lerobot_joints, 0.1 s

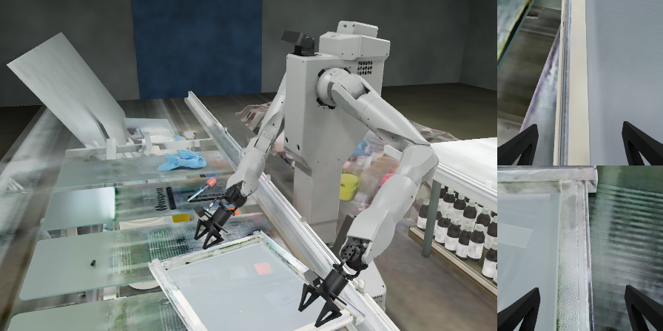R joints -38 13 63 53 -63 -23 -53, 644 299 61, 70 11 -71, 15 -99 -1, 72. L joints -26 65 12 -67 60 19 19, 463 808 63, 70 10 -70, 15 -99 1, 71. Camera 977 1693 880, -33 -88 -34, -94 35 0
{"right_j1.pos": -38.0, "right_j2.pos": 13.3, "right_j3.pos": 62.9, "right_j4.pos": 53.5, "right_j5.pos": -62.6, "right_j6.pos": -23.3, "right_j7.pos": -53.3, "right_grip.pos": 80, "left_j1.pos": -26.2, "left_j2.pos": 64.6, "left_j3.pos": 11.6, "left_j4.pos": -67.3, "left_j5.pos": 60.1, "left_j6.pos": 19.5, "left_j7.pos": 18.7, "left_grip.pos": 79}

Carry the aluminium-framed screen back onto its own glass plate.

{"right_j1.pos": -38.2, "right_j2.pos": 13.4, "right_j3.pos": 63.5, "right_j4.pos": 52.4, "right_j5.pos": -63.2, "right_j6.pos": -23.0, "right_j7.pos": -52.5, "right_grip.pos": 81, "left_j1.pos": -25.3, "left_j2.pos": 64.5, "left_j3.pos": 10.7, "left_j4.pos": -65.9, "left_j5.pos": 59.5, "left_j6.pos": 19.0, "left_j7.pos": 19.3, "left_grip.pos": 80}
